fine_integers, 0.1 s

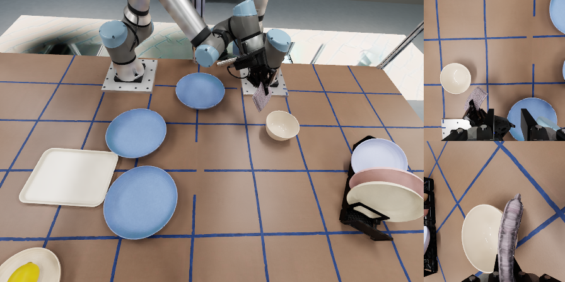R 273 284 177, 52 40 -76, -47 -60 -64, 7. L 395 162 569, 4 2 -100, -1 -100 -2, 31. Camera 813 17 707, -50 6 -87, 2 100 6
27333,28375,17690,-23313,8828,-4939,657,39460,16188,56930,-31240,198,-561,3080

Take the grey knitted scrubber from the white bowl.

21523,17645,14253,-26504,5884,-5957,32,39467,16187,56931,-31242,194,-554,3110
